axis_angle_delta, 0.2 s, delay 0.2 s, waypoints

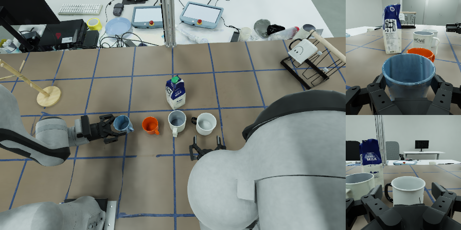R 289 -143 109, 100 -6 -7, -6 -100 4, 85. L 373 238 72, 31 -92 -24, -94 -33 3, 70. Camera 98 -24 780, 41 3 -91, -2 -100 -4

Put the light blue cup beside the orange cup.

right position: -0.8 -0.7 0.9; rotation: -0.77 0.45 -0.45 2.3; gripper: 8.5
left position: -0.2 -0.2 -1.6; rotation: 0.75 -0.54 -0.39 2.4; gripper: 4.5
